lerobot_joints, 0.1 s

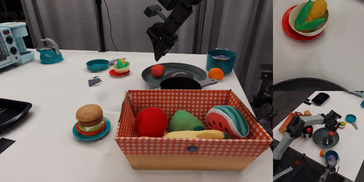R joints -15 139 117 -29 -5 -7, 569 -138 96, 62 -7 -78, -10 -99 1, 66. Camera 379 531 318, 37 -80 -48, -92 -39 -5
{"j1.pos": -14.6, "j2.pos": 139.0, "j3.pos": 116.7, "j4.pos": -29.4, "j5.pos": -5.0, "j6.pos": -7.0, "grip.pos": 89}

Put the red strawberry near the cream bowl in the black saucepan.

{"j1.pos": -14.0, "j2.pos": 143.8, "j3.pos": 121.1, "j4.pos": -33.1, "j5.pos": -4.3, "j6.pos": -6.8, "grip.pos": 89}
